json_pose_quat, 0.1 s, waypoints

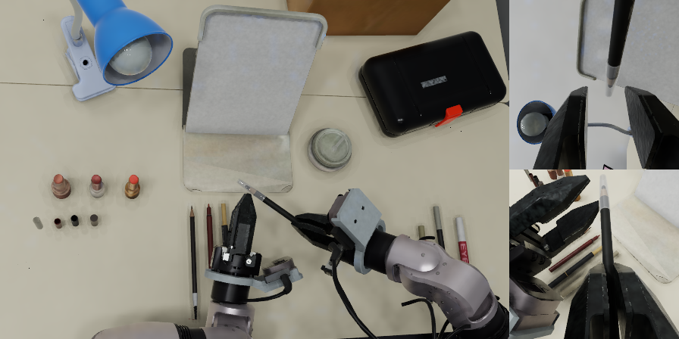R 300 -37 135, 42 70 -58, 83 -55 -6, 7. L 327 37 132, 96 -14 25, 23 -10 -97, 28. Camera 142 206 874, 29 -23 -93, -2 -97 23
{"right": {"position": [0.300, -0.037, 0.135], "rotation": [0.239, -0.791, -0.408, -0.388], "gripper": 0.007}, "left": {"position": [0.327, 0.037, 0.132], "rotation": [0.494, -0.417, 0.451, -0.615], "gripper": 0.028}}

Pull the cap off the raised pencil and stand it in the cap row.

{"right": {"rotation": [0.241, -0.789, -0.411, -0.389], "gripper": 0.000}, "left": {"position": [0.342, 0.029, 0.133], "rotation": [0.489, -0.429, 0.452, -0.610], "gripper": 0.000}}
